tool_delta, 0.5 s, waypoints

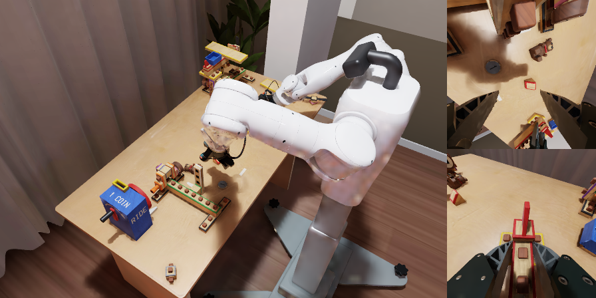R 123 997 1170, -70 72 2, 0 -3 100, 31. L -16 935 874, -1 92 38, -64 -30 71, 75. Camera 1036, 0 71 70, 100 0 0

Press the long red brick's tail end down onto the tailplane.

R492498501503501502469 L499501500500500500501
